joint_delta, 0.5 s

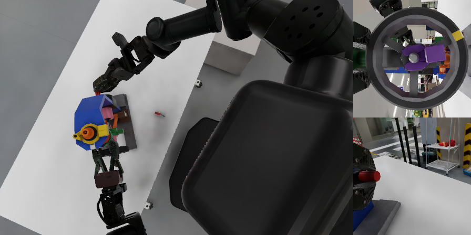R joints -36 -39 59 -64 -138 27 -1, 544 -104 129, 54 69 -48, -41 -29 -87, 19. L joints -34 43 -95 -68 -129 56 9, 420 52 197, 55 -84 0, 84 55 0, 26. Camera 161 16 958, 7 -16 -98, -93 -38 0

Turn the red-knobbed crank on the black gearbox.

R499500500502502502501514 L504494502512504507507474
